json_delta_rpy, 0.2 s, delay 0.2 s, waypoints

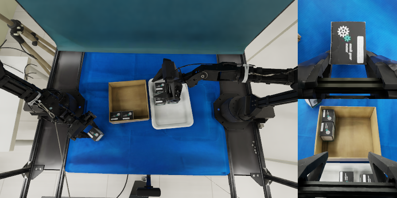R 49 -28 224, -7 75 -65, 99 10 0, 69. L -137 287 29, -42 -55 -72, -79 61 0, 47. Camera -172 -2 802, 28 1 -96, 3 -100 0

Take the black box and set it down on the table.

{"right": {"position": {"x": -0.2, "y": 0.2, "z": 1.0}, "rotation": {"roll": 0.1, "pitch": 0.0, "yaw": -0.3}, "grip": 1.00}, "left": {"position": {"x": 3.8, "y": 3.2, "z": -7.1}, "rotation": {"roll": 0.9, "pitch": -0.3, "yaw": 0.2}, "grip": 0.63}}
